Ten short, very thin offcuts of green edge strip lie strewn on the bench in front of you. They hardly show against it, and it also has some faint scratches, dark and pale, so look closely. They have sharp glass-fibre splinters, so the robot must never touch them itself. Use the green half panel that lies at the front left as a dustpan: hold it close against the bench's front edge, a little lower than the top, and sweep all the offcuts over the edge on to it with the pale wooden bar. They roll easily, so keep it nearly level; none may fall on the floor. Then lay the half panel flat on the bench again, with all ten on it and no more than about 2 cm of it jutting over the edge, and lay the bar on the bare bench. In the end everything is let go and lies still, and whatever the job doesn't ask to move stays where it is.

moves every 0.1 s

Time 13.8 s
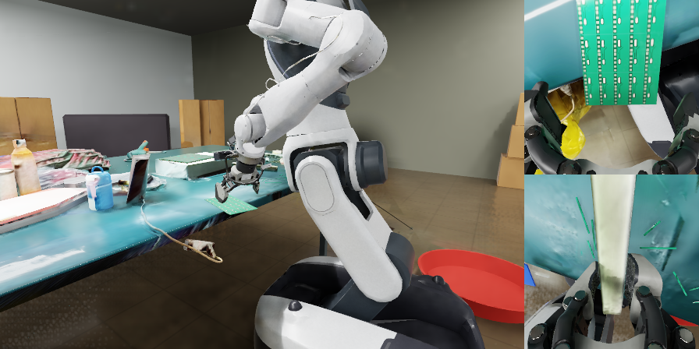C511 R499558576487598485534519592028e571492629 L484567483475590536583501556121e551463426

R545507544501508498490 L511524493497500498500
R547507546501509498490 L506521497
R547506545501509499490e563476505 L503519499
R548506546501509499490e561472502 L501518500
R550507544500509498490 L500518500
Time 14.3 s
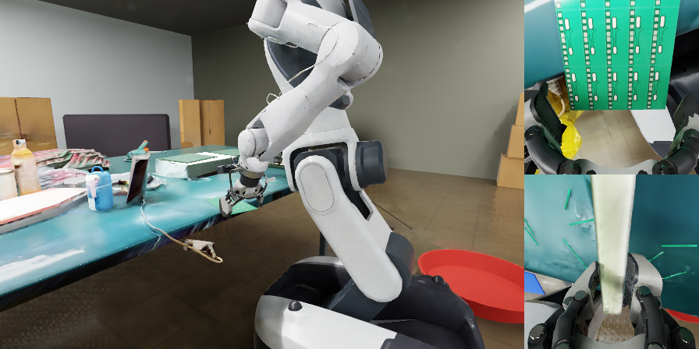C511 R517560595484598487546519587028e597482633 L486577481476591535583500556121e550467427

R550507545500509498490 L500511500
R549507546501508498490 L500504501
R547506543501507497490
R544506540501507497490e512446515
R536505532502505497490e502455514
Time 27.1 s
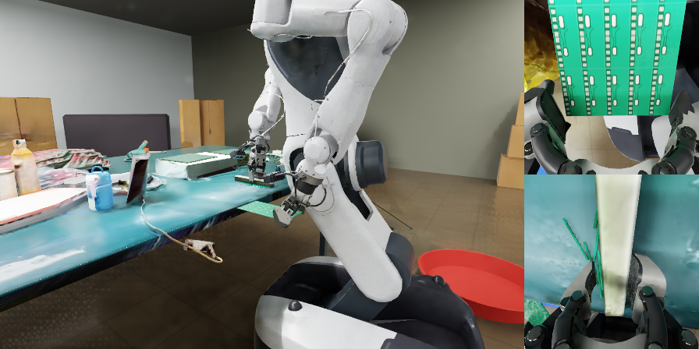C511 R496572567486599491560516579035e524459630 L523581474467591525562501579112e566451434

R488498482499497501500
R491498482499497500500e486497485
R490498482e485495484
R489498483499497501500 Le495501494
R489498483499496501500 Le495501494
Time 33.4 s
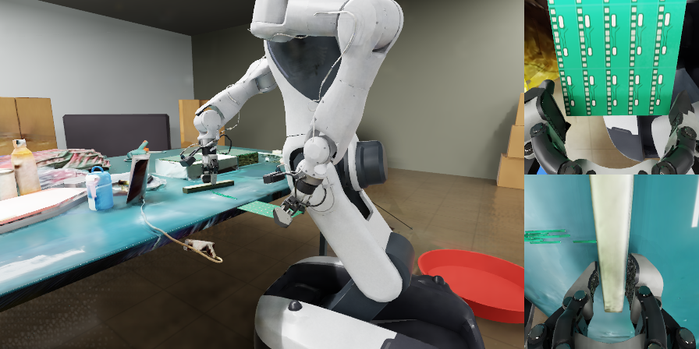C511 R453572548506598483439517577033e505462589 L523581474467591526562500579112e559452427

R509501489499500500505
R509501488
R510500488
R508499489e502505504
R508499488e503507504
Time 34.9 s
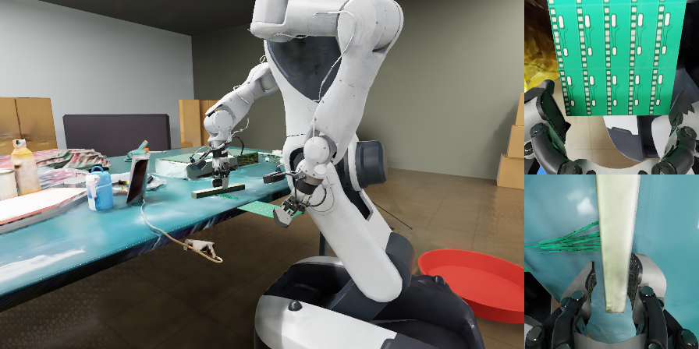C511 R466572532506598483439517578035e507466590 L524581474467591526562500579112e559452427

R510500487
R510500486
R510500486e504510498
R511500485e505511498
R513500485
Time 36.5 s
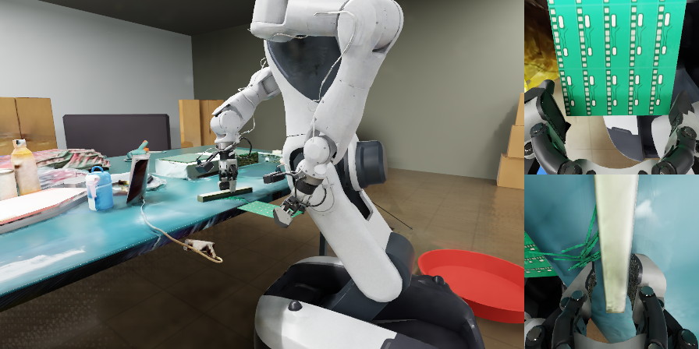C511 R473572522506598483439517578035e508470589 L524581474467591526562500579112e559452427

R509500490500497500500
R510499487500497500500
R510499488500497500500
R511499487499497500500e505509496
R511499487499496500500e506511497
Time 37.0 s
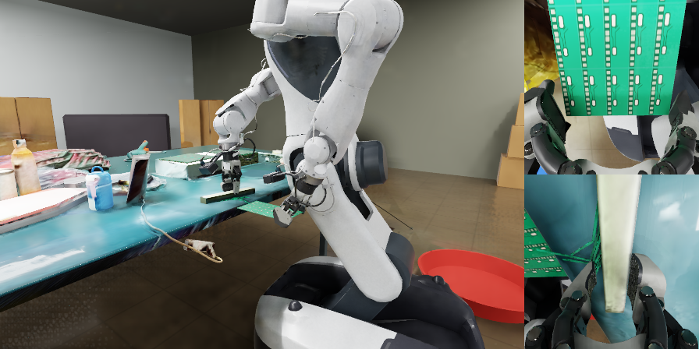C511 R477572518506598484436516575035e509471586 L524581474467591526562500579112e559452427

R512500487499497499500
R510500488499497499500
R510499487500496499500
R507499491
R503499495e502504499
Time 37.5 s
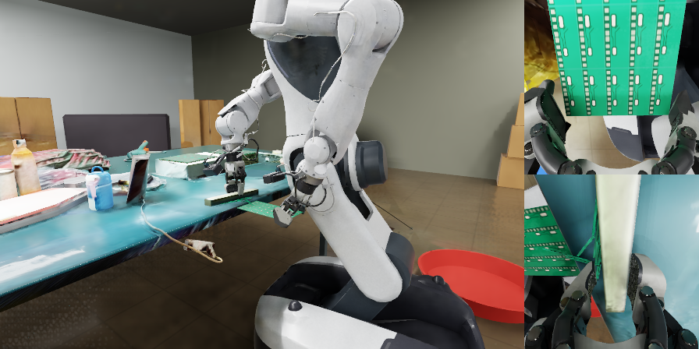C511 R481572513508598484433517572035e510473584 L524581474467591526562500579112e559452427

R501499498e502504502
R501499498
hold
hold
R500500499499500500478
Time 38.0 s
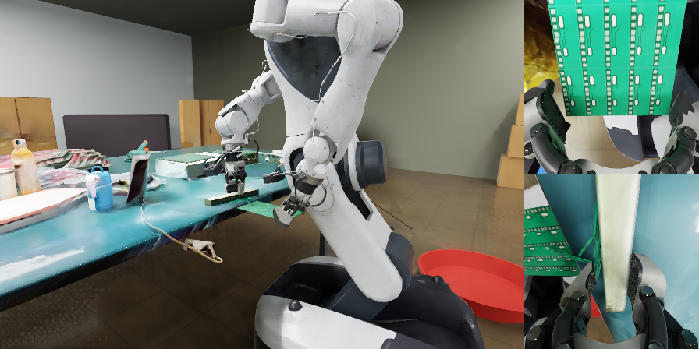C511 R481572513508598484433517572032e510474584 L524581474467591526562500579112e559452427

R500500499499500500478
R501500499500500500485
R501500499500500501486
R501500499500500501486
hold
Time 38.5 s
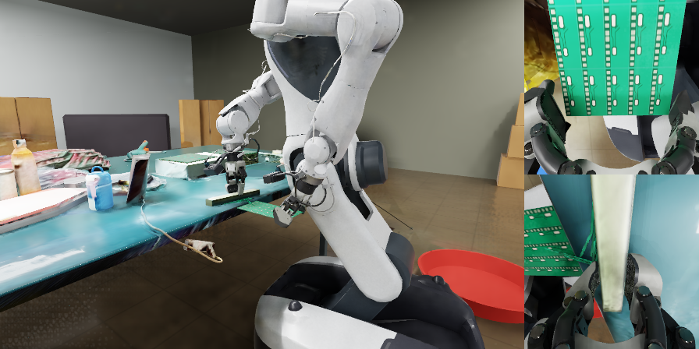C511 R481572513508598483433518572028e510474585 L524581474467591526562500579112e559452427

hold
R499500501
R499490501
R499480502500501500490
R501483507500514500490 L502500499
R504492513500527500490 L504500497
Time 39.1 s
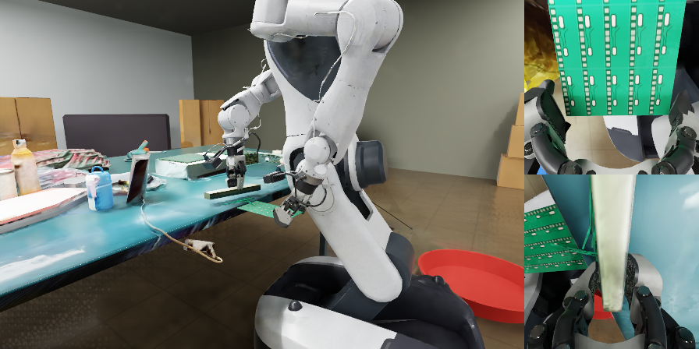C511 R481567515504599483444516581028e511474590 L524581474466590526562500579112e559452427

R509499518499534499490 L500500490
R511500519498537499490 L495500483499500498490
R511501519499537499490 L494501484e490498490
R511502522500538499490 L496501491e492500493
R509500509498522499490 L501502496
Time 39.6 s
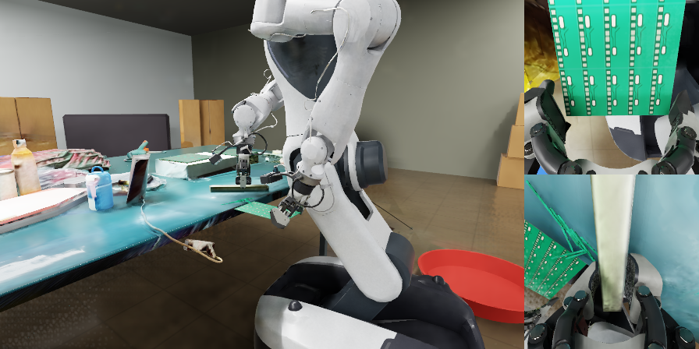C511 R486567522496598480497520598028e518481602 L521580472467591526562499579112e556451424

R504500520502528501490e479462512 L499501498
R504500528504537501490e490474516 L498501499
R508501532504545500490e505494520 L498501499
R512502538504551499490e523516525 L498500499
R513504538504549498490e527523523 L498500499
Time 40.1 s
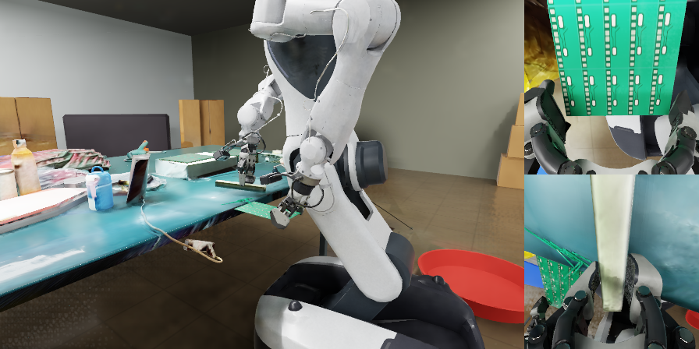C511 R487567528485598484543521588028e517475607 L521581472468591526562499579112e556451424

R516506534503545497490e526523519 L498500499
R514512524503530497490e515513510 L498500499e494501496
R510517512501512498490 L498500499e494501495
R499511498500502499514 L498500499
R493505493500500499507e484488487 L498500499
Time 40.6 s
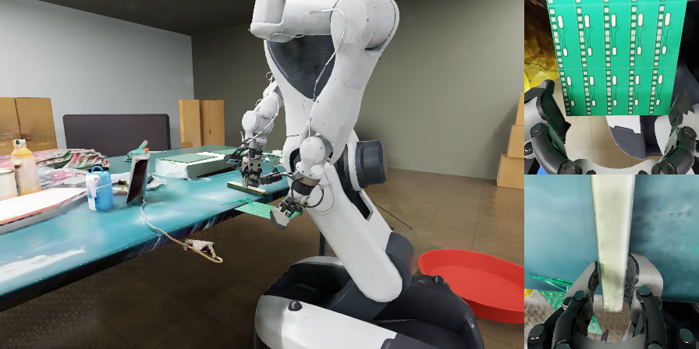C511 R490572535484598491570517569033e521480610 L521581472468591526562499579112e555452423

R490500487500500500505e479483484 L498500499
R486498489 L498500499
R487498489 L498500499
R489499488 L498500499
R489499487e486487484 L498500499
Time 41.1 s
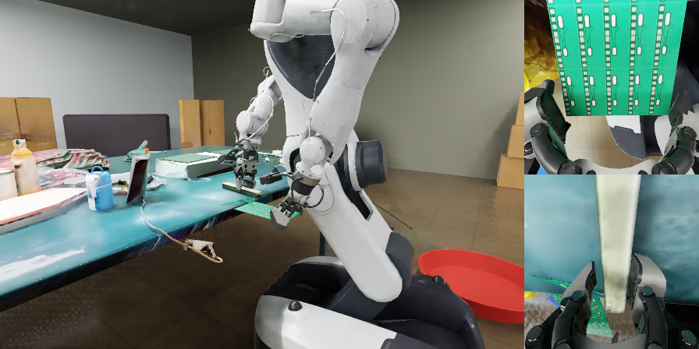C511 R485572530484598492570517569035e515476603 L521581472468591526562499579112e555452423

R490499486e485485483 L498500499e493501495
R487498489 L498500499e492501494
R487498489 L498500499
R491499490500499500478 L498500499
R493498491499500500478 L498500499
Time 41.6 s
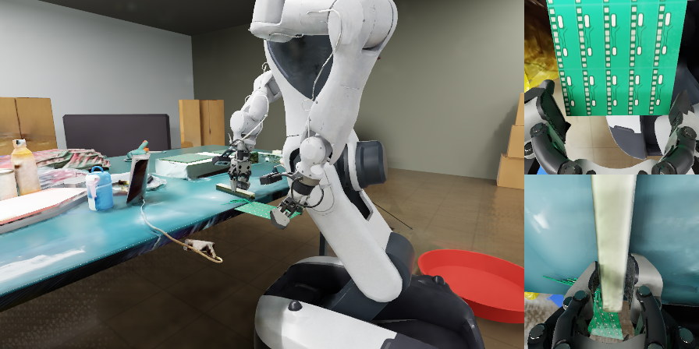C511 R480572526484598492570517570028e511472597 L521581472468591526562499579112e553452422

R496499492499500500486 L498500499
R497499494500500500486e495493492 L498500499
R498490495500498500486e492487496 L498500499
R498481496500495501490 L498500499
R496484497500483501490 L498500499
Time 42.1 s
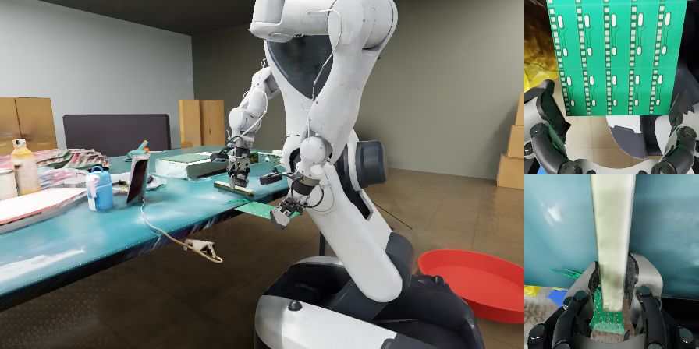C511 R479568524484598491565517574028e508468595 L521581472468591526562499579112e553452422

R495491496499473500490 L498500499e492501494
R492496499501467500490 L498500499e491501494
R490497500501465501490e485464481 L498500499
R490497500501465502490 L498500499
R490497501502464502490 L498500499
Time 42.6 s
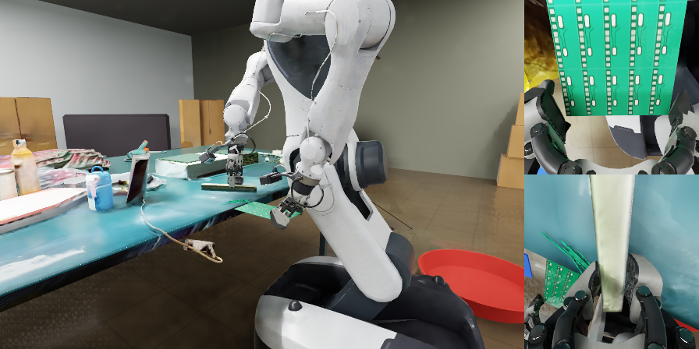C511 R477567522493598482512519597028e503455589 L521581472468591526562499579112e552452421

R490497500502464501490 L498500499
R490497500502464502490e497490483 L498500499
R490497500501464502490e500502491 L498500499
R493498496500466500490 L498500499
R493498495500466500490 L498500499e493501495
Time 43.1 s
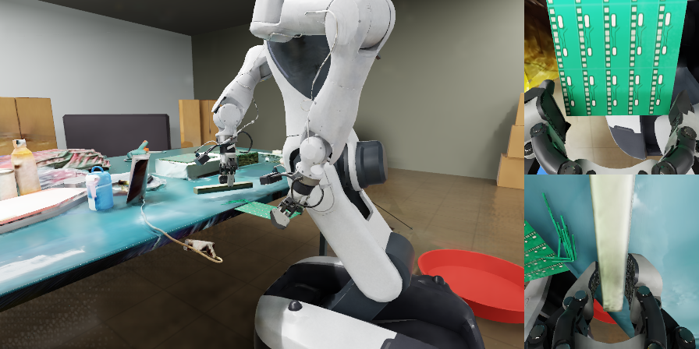C511 R472566522504598482449517585028e502451582 L521581472468591526562499579112e551452421

R494498494500466500490 L498500499e492501495
R495498495500473499490 L498500499
R497498494499480499490 L498500499
R499499494499490500490 L498499499
R500499496 L498499499
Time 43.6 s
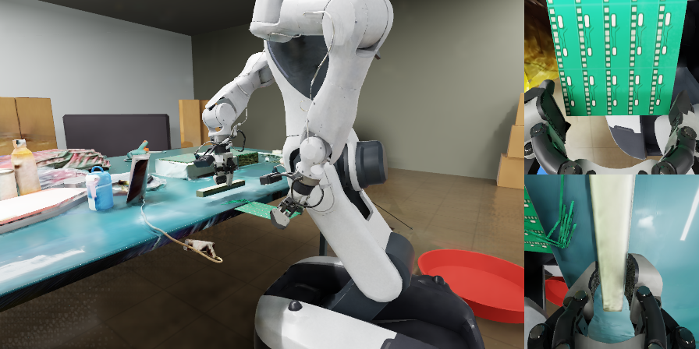C511 R470566520510598485422517561028e503457580 L521581472468591526562499579112e550453420

R501499498 L498500499
L498500499
L498500499
L498500499
L498500499
L498500499
L498500499
L498500499
L498500499
L498500499
L498500499
R506506495500499500490 L498500499
R513513490500497500490 L498500499
R513517489 L498500499
R508516493 L498500499
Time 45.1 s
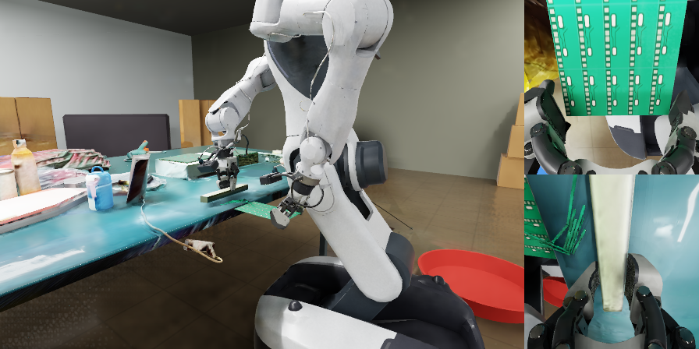C511 R473570517510598486420516558028e505462579 L521581472468591526562499579112e550452420

R501510491499501499514 L498500499
R497505486499500499507e512527492 L498500499
R503502485499501499505 L498500499
R512502487498502498500 L498500499
R513502492 L498500499
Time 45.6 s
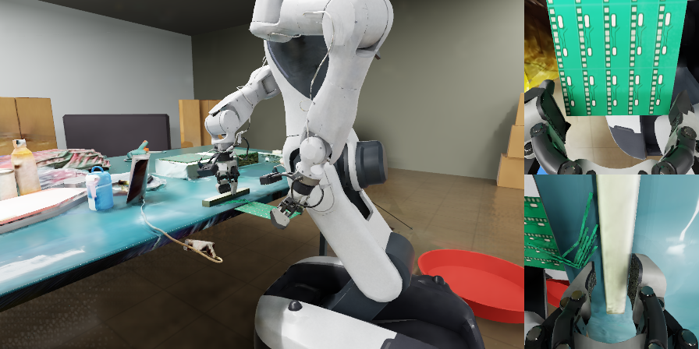C511 R474571512510598485420517558036e508470576 L521581472468591526562499579112e550452420

R512502493e505511503 L498500499
R513502492e506513503 L498500499
R516502490 L498500499
R515501491 L498500499
R513501493 L498500499
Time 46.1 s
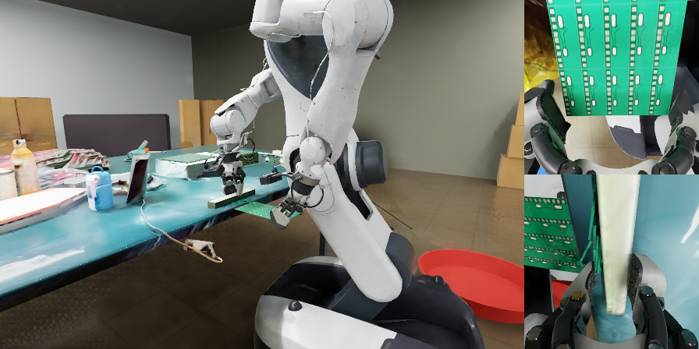C511 R480571508510598485420517558036e510473577 L521581472468591526562499579112e550452420

R513502493 L498500499
R513502493e507513501 L498500499
R513502493e509514501 L498500499
R515502491 L498500499
R518502489 L498500499
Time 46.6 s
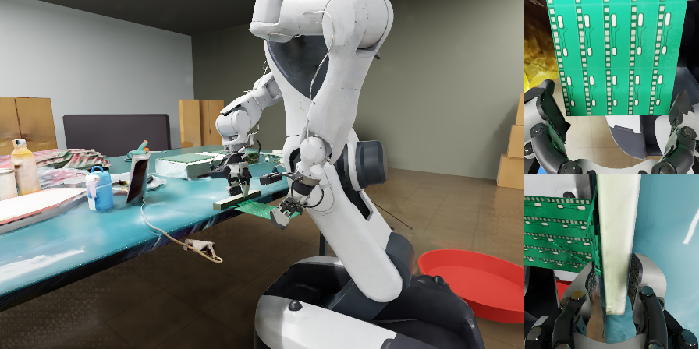C511 R485571504510598485421517558036e512477577 L521581472468591526562499579112e550452420

R520502487 L498500499
R517501490 L498500499
R510501494e507511499 L498500499
R504501498500500500478e508512501 L498500499
R505502498499501498478 L498500499
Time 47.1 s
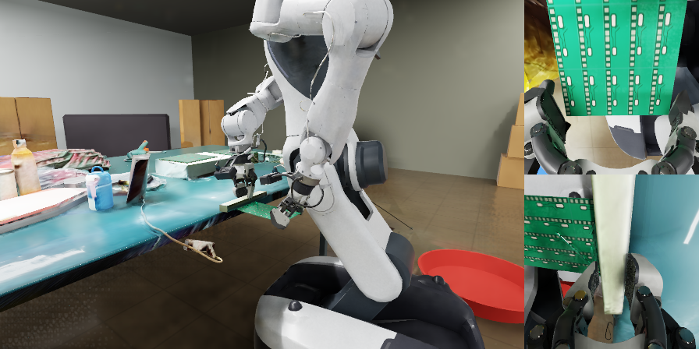C511 R489571501510598485420517558028e514480576 L521581472468591526562499579112e550452420

R504501500500501499485 L498500499
R502501501500500499487 L498500499
R502491503500501499487 L498500499
R501482505500502500487e499500513 L498500499
R501482519499509500490e501503533 L498500499
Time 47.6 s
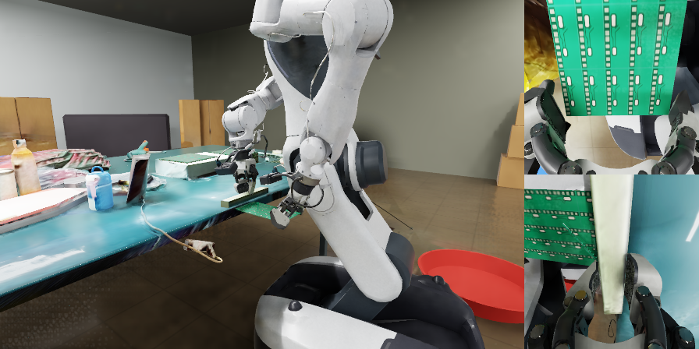C511 R491567502510598484422517561027e515480581 L521581472468591526562499579112e550452420

R504488532497516499490 L498500499
R505493551497523499490 L498500499
R505494559496528499490 L498500499
R507495564496529499490 L498500499
R507495564496529499490 L498500499
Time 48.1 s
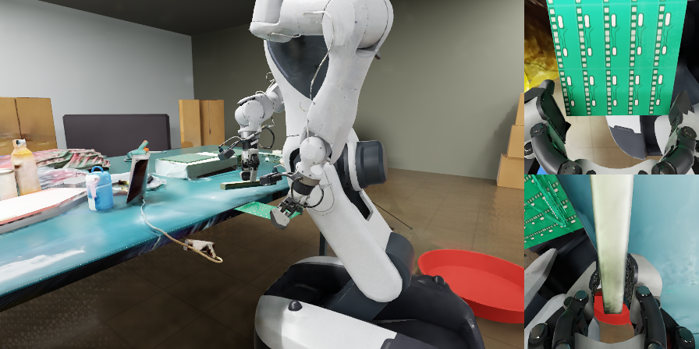C511 R493562526502597476455522587027e525483610 L521581472468591526562499579112e550453420

R509495563496529498490e544499561 L498500499
R509495563496530498490e550497555 L498500499
R508494564497530499490 L498500499
R509494563497530499490 L498500499
R510495562496529498490 L498500499
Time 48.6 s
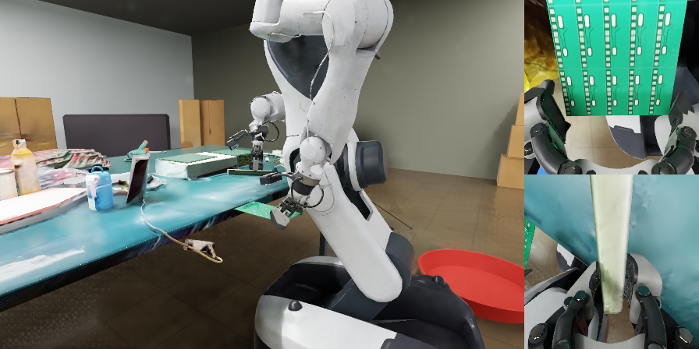C511 R496559553490595471499529596027e548483632 L521581472468591526562499579112e550453420

R510496563496530498490 L498500499
R509496560497528498490 L498500499
R510496556498526498490 L498500499
R508497543498520499490 L498500499
R507499532499514500490e525486508 L498500499
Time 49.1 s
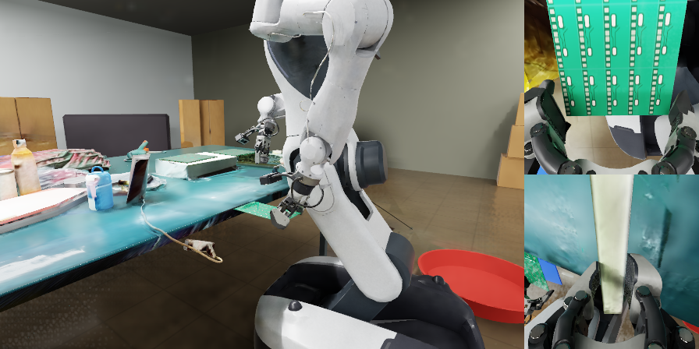C511 R500556580479594472542534584027e575478641 L521581472468591526562499579112e550453420

R504500515500507500490e510491506 L498500499
R502500507 L498500499
L498500499
L498500499
L498500499
L498500499
L498500499
L498500499
L498500499
L498500499
L498500499
L498500499
L498500499
L498500499
L498500499
R500512500504500497490 L501500497
R501523500508501495490 L504500495
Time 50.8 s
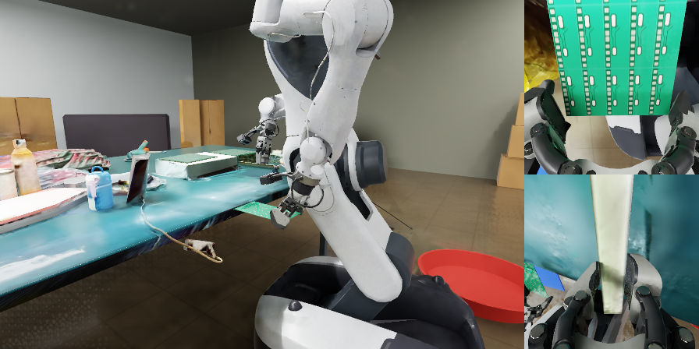C511 R501559585480595478548529583027e575477642 L521581472468591526562499579112e550452420

R500528497508501494490 L507500492500500501490
R499528496508501495490 L510501490500500501490
R498521498506500497490 L511496490
R498513503506499498490e466484506 L510491490
R495509504503499500490 L506487492
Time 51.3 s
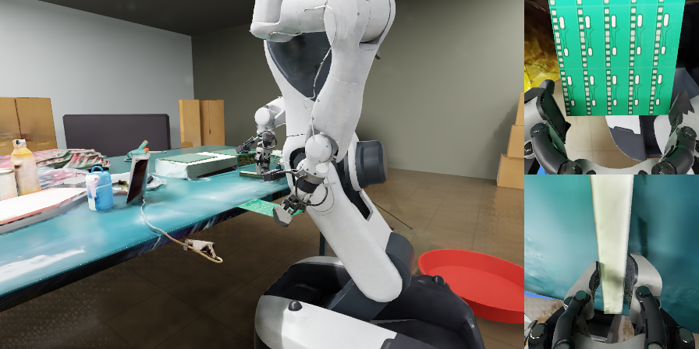C511 R502569584486598487551518584027e562476642 L523578471466590528562499579112e551450420

R497510501 L505486493e489486490
R499507500500500500533 L495492500e486496490
R500503499500500500533 L487499507
R500501499500500500526 L475502512
R500501499500500500508e492494502 L471503514
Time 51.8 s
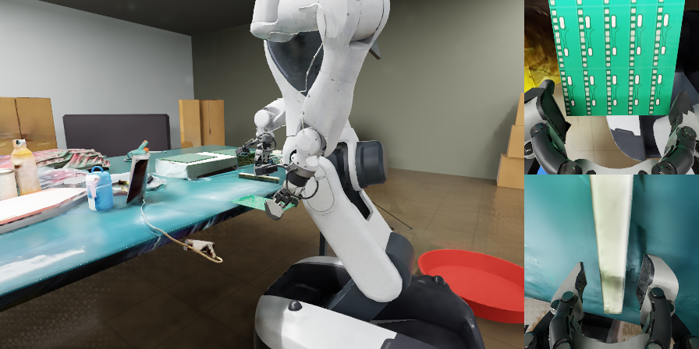C511 R501572584486598488551518584058e561475642 L516575475466590527562499578112e546450417

R500487499e493487506 L468503515
R499473501 L468503515
R501460508495500504514 L468503515
R504454517491500506514 L468502516
R507459524491501506521e537458521 L468503516
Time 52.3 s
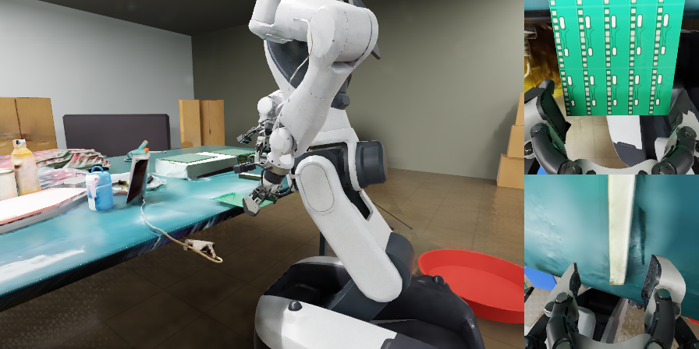C511 R502558585482596480549526583070e565465648 L501575484466590527562500578112e542459418

R506466523492501506514e535462514 L468503516499500499490
R505482515495501502508 L474504512
R501494508 L480504509
L489506504498499498490
L495508501498499497490
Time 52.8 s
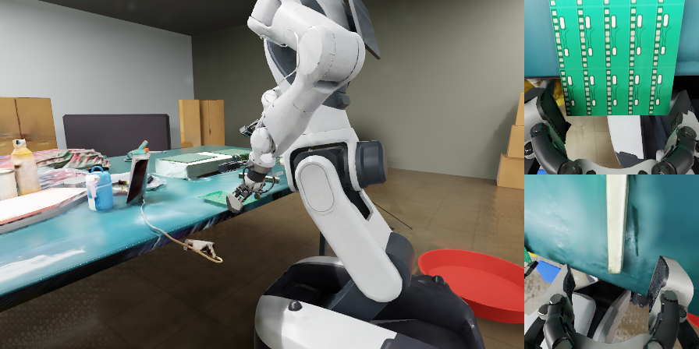C511 R503549591477594474547534581083e573456651 L487576491467590527562500578112e537469420

L500510499498499497490
L502512497498500498490
L504510496498500498514
L505506495498500498509
L505504495499499498508
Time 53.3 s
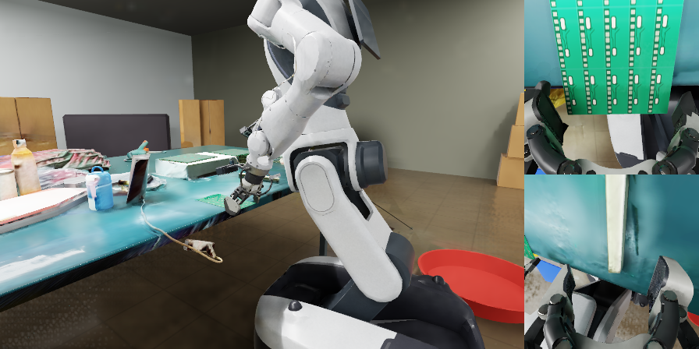C511 R504549591478594473548534581083e573455651 L486578492468591526562500578118e536471422

L505504495
L505504495
L505504494
L504503495
L503502497
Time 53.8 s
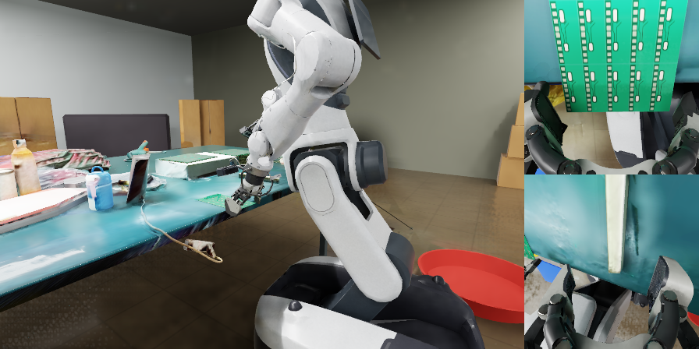C511 R504549591478594473548535581083e573455651 L487579491469591525562499579119e536471421

L502501499
L511504492
Re496495501 L519508485
Re495494501 L526511480
L526511481
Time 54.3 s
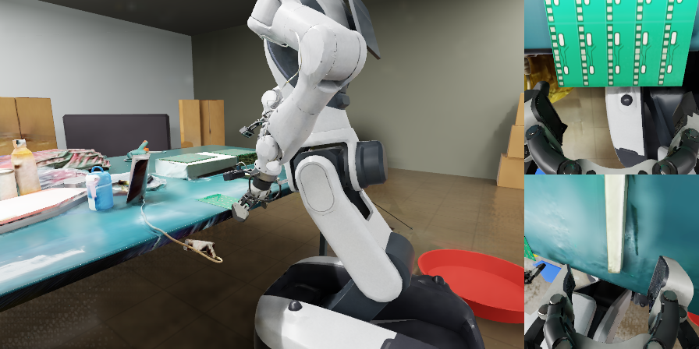C511 R504549591478594473548534581083e572454652 L494582486468591525562500579119e538468421

L524507499
L522503516
L515500524
L508499522
L500499516
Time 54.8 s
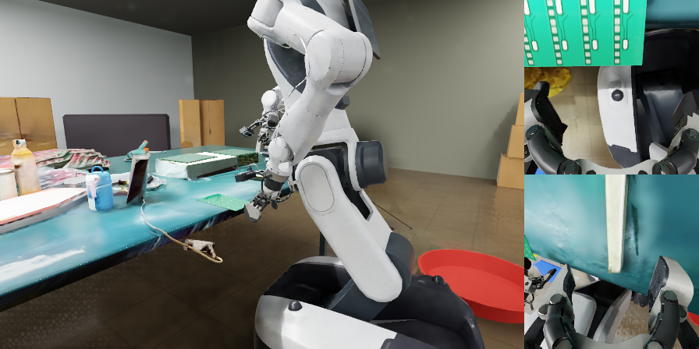C511 R504549591478594473548534581083e572454652 L502583491469592525562499579119e542470423

L495499513
L491499510
Re496494501 L490499509
Re495494501 L490499509
L489499509
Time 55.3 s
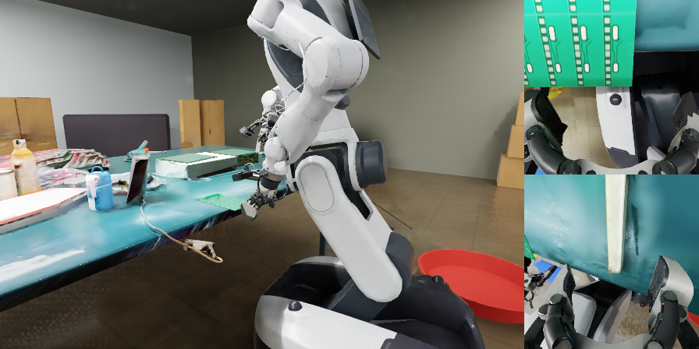C511 R504549591478594473548534581083e571453652 L499584495469592525562499579119e541473425

L491499508
L494499506
L497499504
L498499502
L499499502
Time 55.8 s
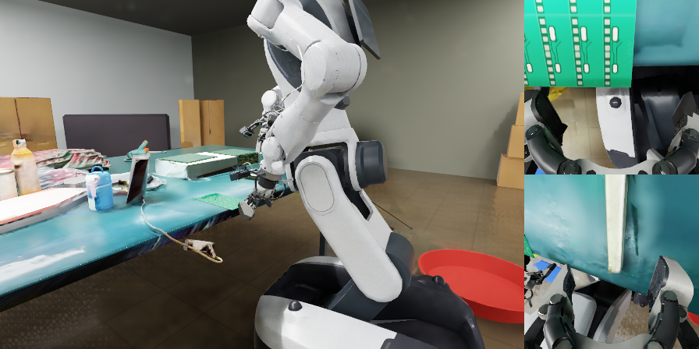C511 R504549591478594473548534581083e571453652 L497584496469592525562499579119e541474425

L499499502
L499499501
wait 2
L504491496500500501500
L508483491501500502500
L498472492504500506500
L486464495507500510500
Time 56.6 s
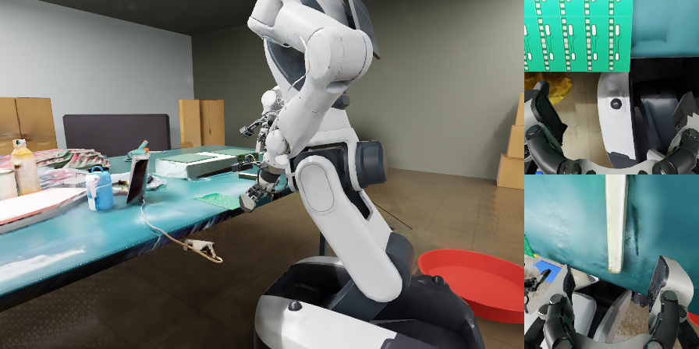C511 R504549591478594473548535581083e571452652 L496575496463588530562500579119e542467422

L478458498509500513500
L478457498509500512500
L478457498509500512500
L478458498508500512500
L483468498506500510500
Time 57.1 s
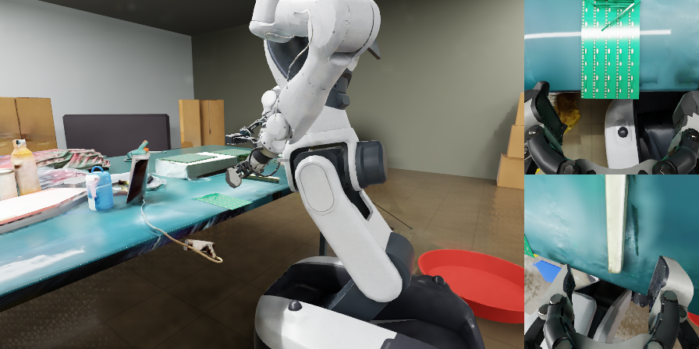C511 R504549591478594473548535581083e571452652 L484554496445571543562500579119e542455416

L487475499505500507500
L494487498503500503500
L498496498
hold
hold
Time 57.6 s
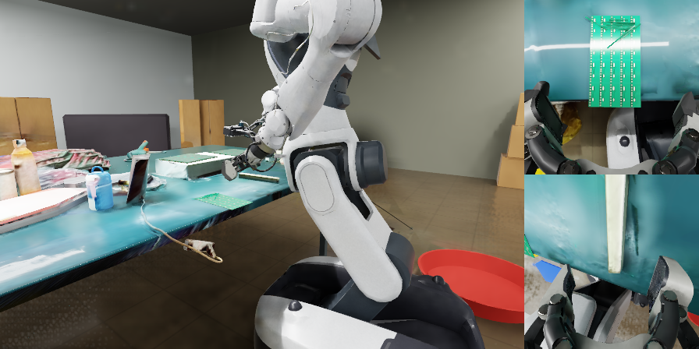C511 R504549591478594473548535581083e571452652 L482549496442567546562500579119e542451415

hold
hold
hold
hold
hold
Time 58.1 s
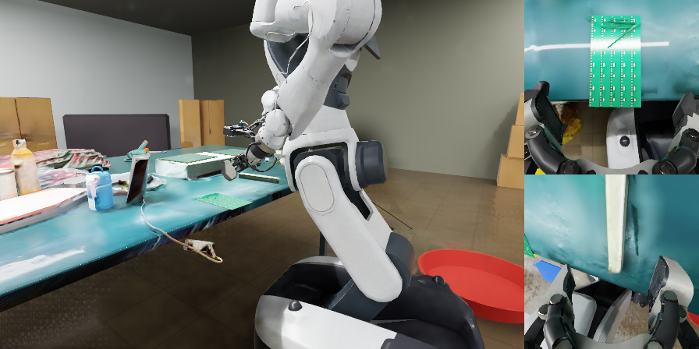C511 R504549591478594473548535581083e571452652 L482549496442567546562500579119e542451415

hold
hold
hold
hold
hold
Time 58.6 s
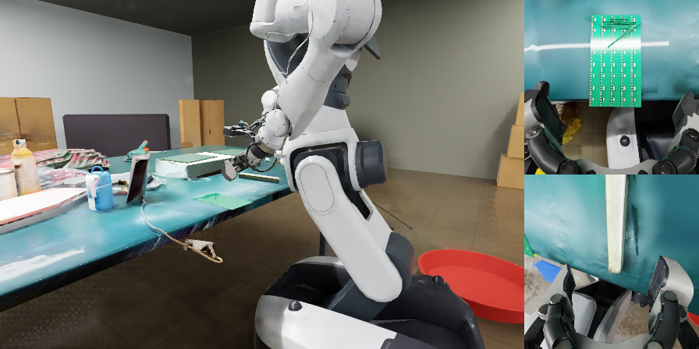C511 R504549591478594473548535581083e571452652 L482549496442567546562500579119e542451415

done
